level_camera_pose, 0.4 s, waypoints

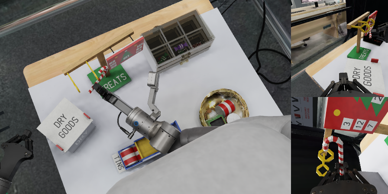R -146 826 262, -78 10 61, 23 96 14, 8. L -339 826 124, 32 20 92, 94 1 -33, 0. Camera 1012, 0 96 27, 100 0 0
R464706315422510561523596514008 L415706281532520592594501467000

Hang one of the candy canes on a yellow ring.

R460707313426511566525596512000 L415706281532520593594501467000
